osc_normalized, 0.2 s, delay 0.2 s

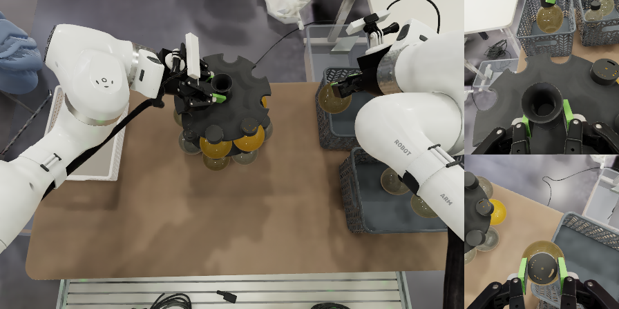R 670 -275 256, 44 20 -88, 43 -90 1, 41. L 664 21 247, 8 -81 -58, -100 -8 -3, 38. Camera 292 -5 862, 32 0 -95, -1 -100 0

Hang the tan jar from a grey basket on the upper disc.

[-0.041, 0.165, -0.006, -0.006, -0.004, 0.117, 0.27, 0.000, -0.002, 0.000, 0.000, 0.000, 0.000, 0.49]
